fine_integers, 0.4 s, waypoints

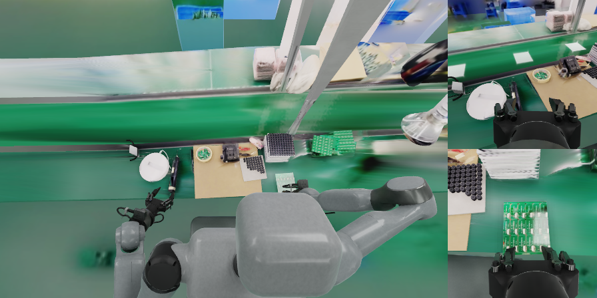R 336 -280 28, 34 3 -94, 8 -100 0, 54. L 293 313 215, 75 -25 -61, -28 -96 4, 69. Camera 5 60 1358, 40 0 -92, 0 -100 0
33575,-28050,2780,-30767,-1218,-5352,5441,29328,31309,21467,26565,-3588,12983,6913

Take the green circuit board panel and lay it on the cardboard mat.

33388,-23072,6412,-30010,-4692,-5267,4324,32974,24096,17990,26305,-6117,11294,6446
